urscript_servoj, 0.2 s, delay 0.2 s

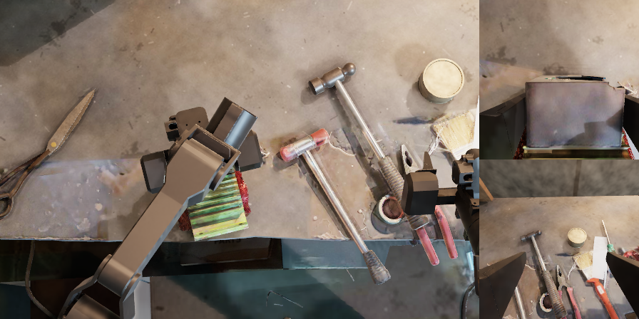R joints 0 69 73 -44 -1 1, 349 -309 276, 77 1 -63, 0 -100 -3, 86. L joints -35 128 113 -65 -12 -45, 408 62 76, 27 7 -96, 19 -98 -2, 76. Camera 153 11 1362, 19 -1 -98, -6 -100 0
servoj([-0.0063, 1.1964, 1.2748, -0.7645, -0.0185, 0.0168]) # right
rq_move(1) # right
servoj([-0.6180, 2.2308, 1.9742, -1.1304, -0.2148, -0.7917]) # left
rq_move(31) # left

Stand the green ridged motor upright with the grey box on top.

rq_move(0) # right
servoj([-0.6145, 2.1912, 2.0265, -1.1786, -0.2207, -0.7214]) # left
rq_move(149) # left
